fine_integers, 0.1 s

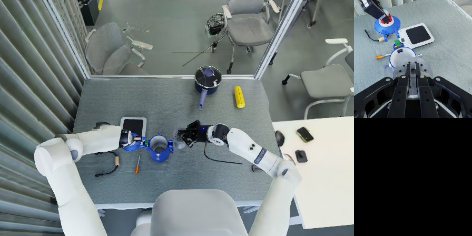R 475 -30 272, 32 72 -62, 91 -42 -1, 11. L 478 214 213, 39 1 -92, 1 100 1, 32. Camera 45 15 1211, 48 -3 -88, -3 -100 1
47480,-2978,27190,-20769,-13276,-9955,1090,47750,21403,21275,207,27445,120,3209

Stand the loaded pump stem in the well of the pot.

47962,857,29429,-20467,-13473,-9984,0,47776,21395,21273,195,27435,112,0
